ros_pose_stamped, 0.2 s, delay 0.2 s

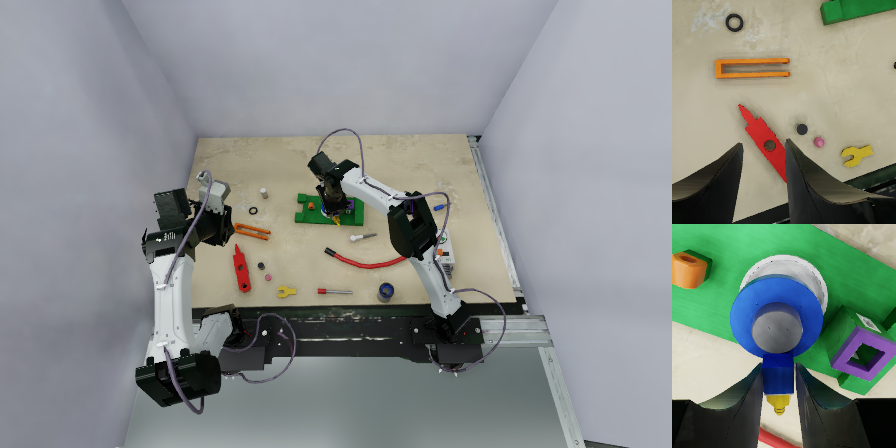R 381 16 51, 26 12 -96, 34 -94 -3, 22. L 238 303 216, 67 -25 -70, -34 -94 1, 33. Camera -163 8 966, 48 0 -88, -1 -100 -1
right_pose: {position: {x: 0.3809, y: 0.0157, z: 0.0510}, orientation: {x: -0.974, y: -0.171, z: -0.142, w: 0.038}}
right_gripper: {position: 0.0221}
left_pose: {position: {x: 0.2380, y: 0.3031, z: 0.2158}, orientation: {x: 0.907, y: -0.159, z: 0.383, w: 0.071}}
left_gripper: {position: 0.0327}

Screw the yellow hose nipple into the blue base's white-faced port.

right_pose: {position: {x: 0.3833, y: 0.0133, z: 0.0489}, orientation: {x: -0.974, y: -0.170, z: -0.147, w: 0.030}}
right_gripper: {position: 0.0086}
left_pose: {position: {x: 0.2381, y: 0.3032, z: 0.2158}, orientation: {x: 0.907, y: -0.159, z: 0.383, w: 0.071}}
left_gripper: {position: 0.0334}
